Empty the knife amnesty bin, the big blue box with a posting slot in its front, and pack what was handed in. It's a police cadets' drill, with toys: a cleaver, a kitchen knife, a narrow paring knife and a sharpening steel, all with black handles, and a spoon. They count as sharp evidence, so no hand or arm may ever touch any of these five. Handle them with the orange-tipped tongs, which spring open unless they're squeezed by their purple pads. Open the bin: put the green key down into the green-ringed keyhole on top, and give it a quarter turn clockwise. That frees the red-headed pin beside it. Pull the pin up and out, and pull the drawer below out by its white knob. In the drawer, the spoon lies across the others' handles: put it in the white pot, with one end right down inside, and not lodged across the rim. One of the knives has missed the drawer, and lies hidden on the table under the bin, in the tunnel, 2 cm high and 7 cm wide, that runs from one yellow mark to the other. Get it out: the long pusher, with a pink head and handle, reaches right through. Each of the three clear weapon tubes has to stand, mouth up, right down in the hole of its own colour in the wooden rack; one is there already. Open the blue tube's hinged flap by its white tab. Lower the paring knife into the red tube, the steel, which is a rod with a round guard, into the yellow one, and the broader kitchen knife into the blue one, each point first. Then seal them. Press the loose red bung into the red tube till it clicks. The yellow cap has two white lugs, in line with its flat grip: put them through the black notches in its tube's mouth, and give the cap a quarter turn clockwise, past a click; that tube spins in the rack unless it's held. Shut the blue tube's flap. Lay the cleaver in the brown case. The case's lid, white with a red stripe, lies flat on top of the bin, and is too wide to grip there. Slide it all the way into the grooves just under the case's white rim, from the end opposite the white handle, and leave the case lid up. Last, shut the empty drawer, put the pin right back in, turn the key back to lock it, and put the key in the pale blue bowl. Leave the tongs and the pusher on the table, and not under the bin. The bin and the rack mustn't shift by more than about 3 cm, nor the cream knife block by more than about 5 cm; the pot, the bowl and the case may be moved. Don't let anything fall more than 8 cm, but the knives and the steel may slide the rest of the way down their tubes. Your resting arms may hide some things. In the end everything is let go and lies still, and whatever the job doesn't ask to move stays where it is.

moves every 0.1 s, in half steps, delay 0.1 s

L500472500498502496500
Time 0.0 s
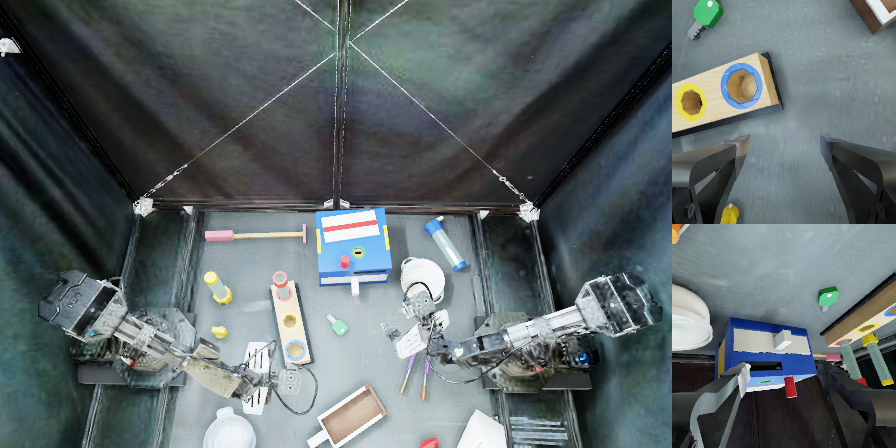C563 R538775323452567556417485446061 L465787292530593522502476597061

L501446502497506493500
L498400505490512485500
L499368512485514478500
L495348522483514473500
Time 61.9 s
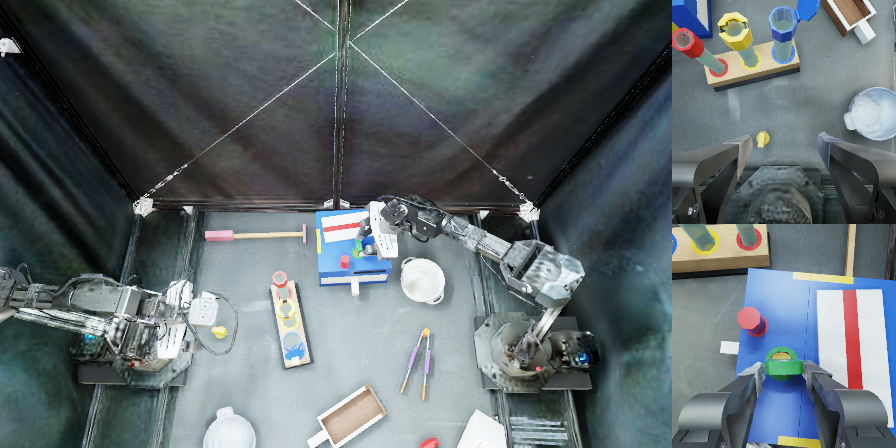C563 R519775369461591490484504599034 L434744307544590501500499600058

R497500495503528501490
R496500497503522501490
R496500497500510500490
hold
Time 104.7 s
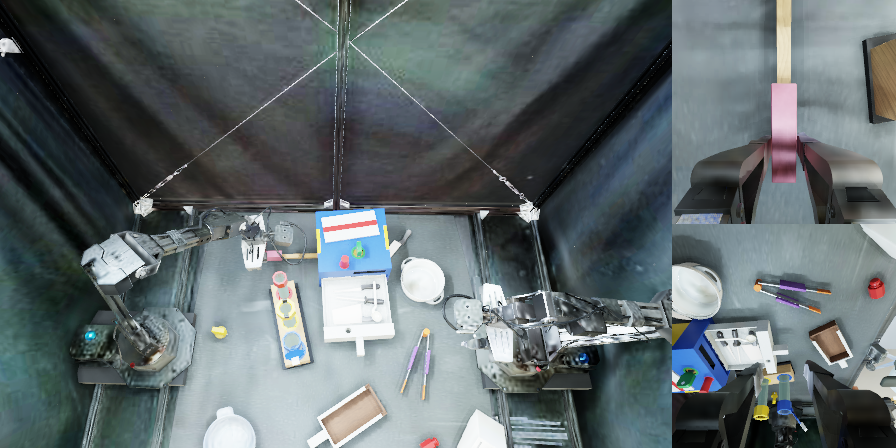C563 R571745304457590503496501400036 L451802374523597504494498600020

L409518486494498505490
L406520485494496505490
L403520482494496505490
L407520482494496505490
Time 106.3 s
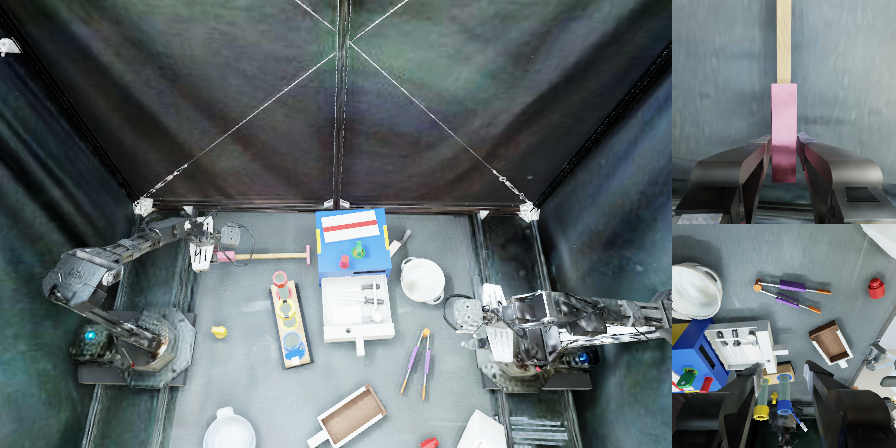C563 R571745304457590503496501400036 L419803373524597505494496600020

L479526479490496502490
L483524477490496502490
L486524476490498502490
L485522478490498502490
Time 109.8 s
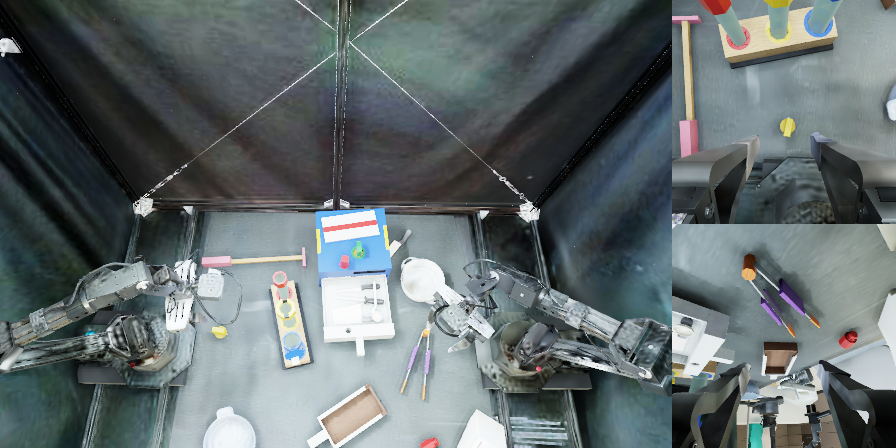C563 R566774306454578458563495423060 L429758323538593501496501600045

R488578494480454514500 L528430429503508492500
R488572497482456513500 L523446451503504492500
R485564501485458514500 L519460465502504495500
R487552502488466512500 L514476482
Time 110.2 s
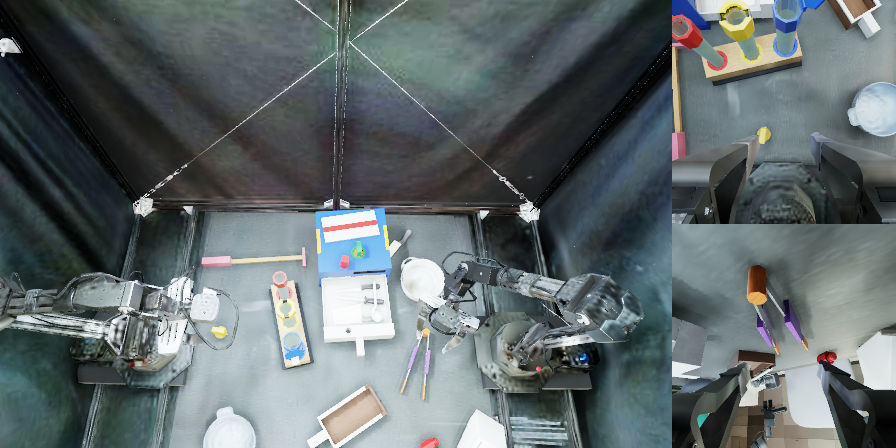C563 R565790306466568436586496449060 L433747309542591500500501600045

R489542501490472511500 L511486495
R493528499493478508500 L511490499
R494518496494484505500 L509492500
R497506493495490504500 L509494500
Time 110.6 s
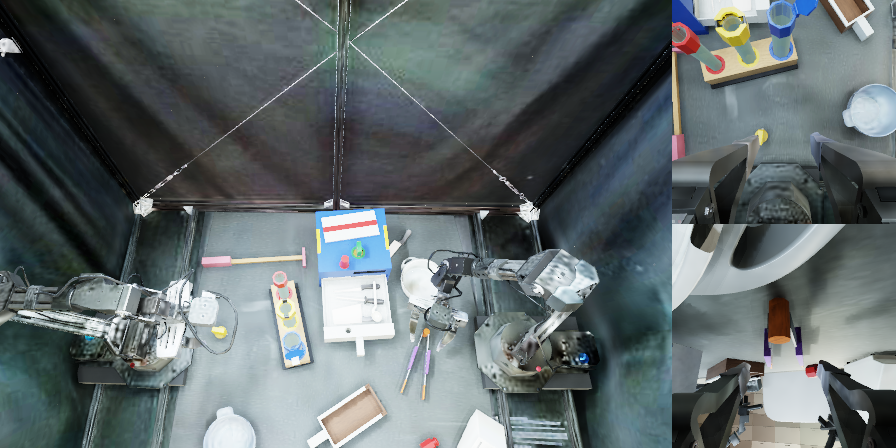C563 R563799307473563427593499464060 L433745307542591500500500600045

R498496492496494502500 L509494500
R501492493 L507494501
R501492493 L504496500
R501492493
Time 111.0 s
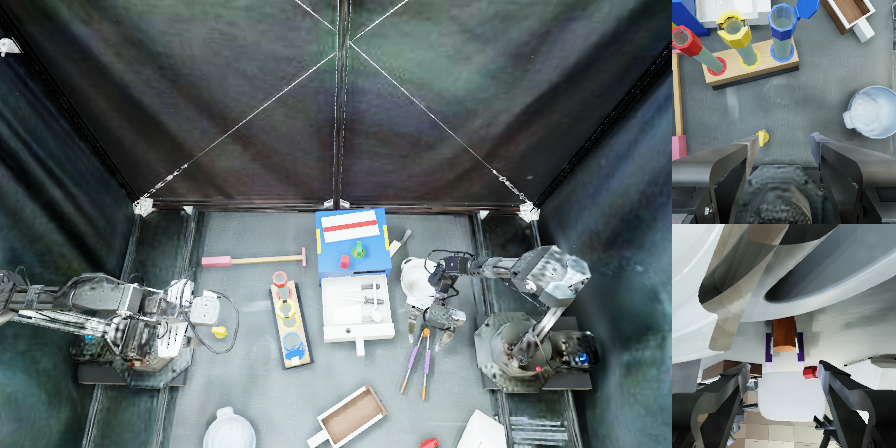C563 R563800307475563426594499467060 L434744307543591500500500600045

R501492493
R500494496
R500494496
R501496497
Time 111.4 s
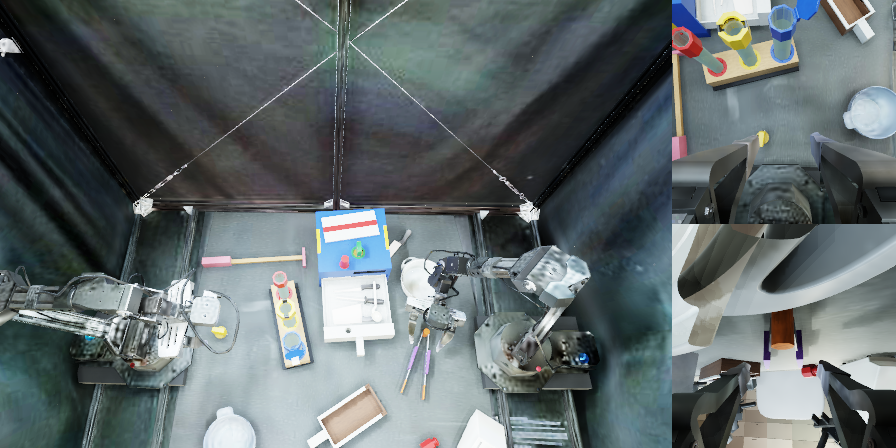C563 R563799306475562425595499467060 L434744307543590500500500600045

hold
hold
hold
hold
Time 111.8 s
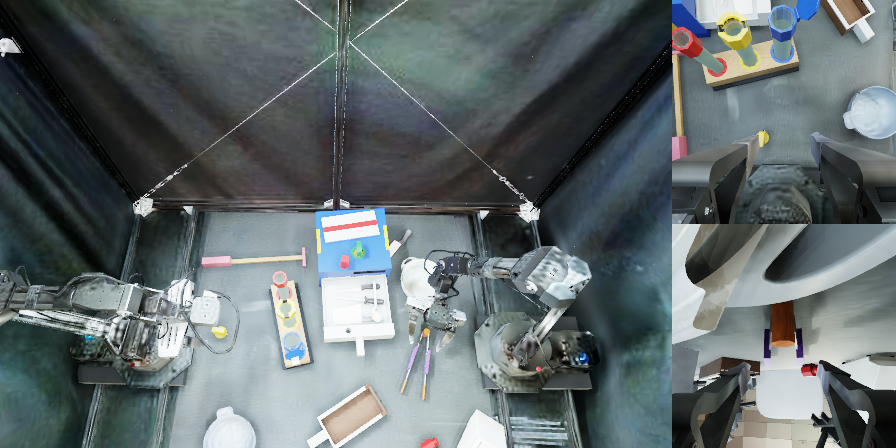C563 R563799306475562425595499468060 L434744307543590500500500600045

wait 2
R496512486
R493520472
R495520476
R498522477
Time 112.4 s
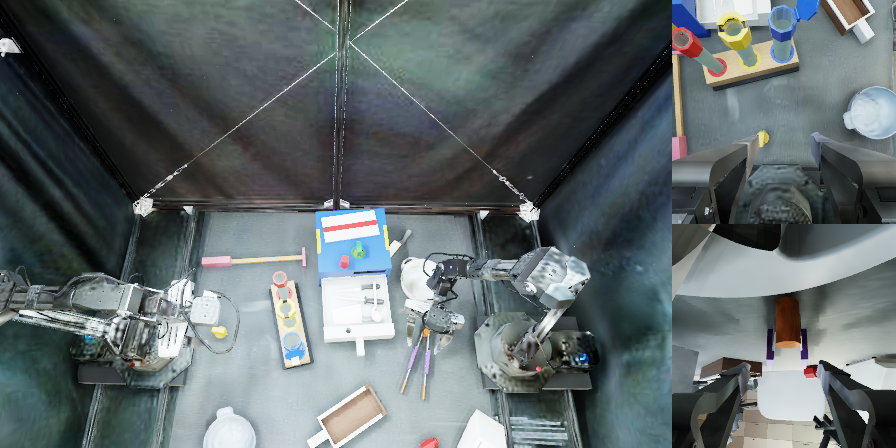C563 R562800305474562426594500467060 L434744307543590500500500600045

R498524477
R497524475
R501520479
R501518484
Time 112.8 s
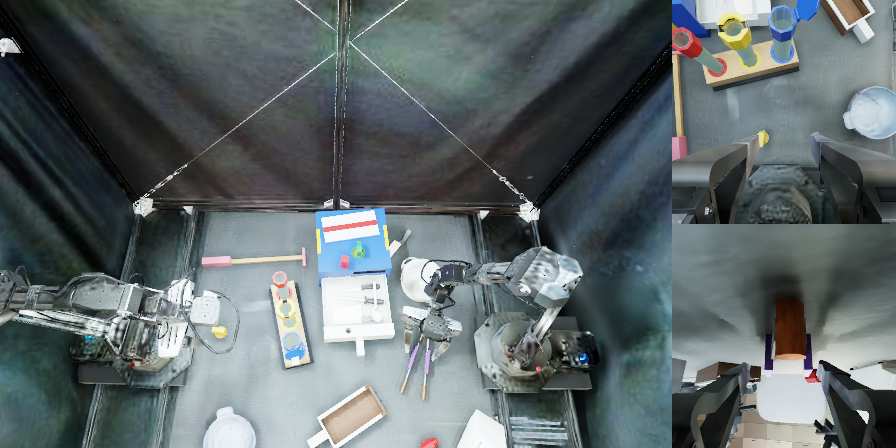C563 R561803301474562426594500467060 L434744307543590500500500600045

R501518484
R503518483
R503516483
R503516483
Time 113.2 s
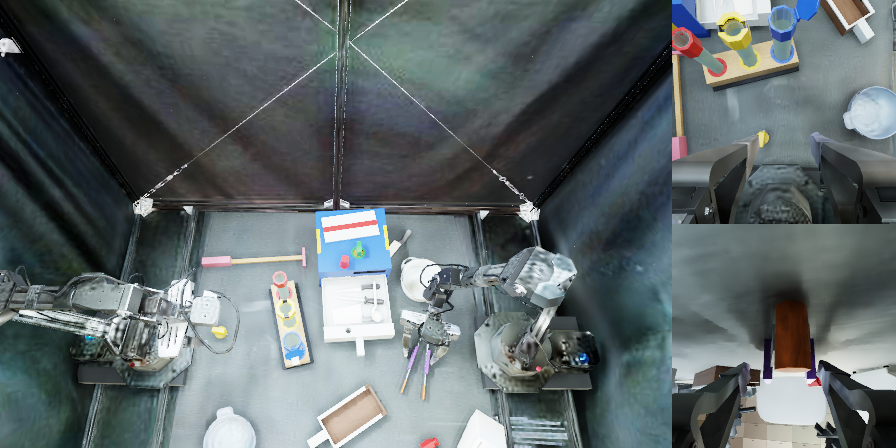C563 R560805299474562426594501467060 L434744307543590500500500600045

R503512488
R506510493
R506508495
R505506497
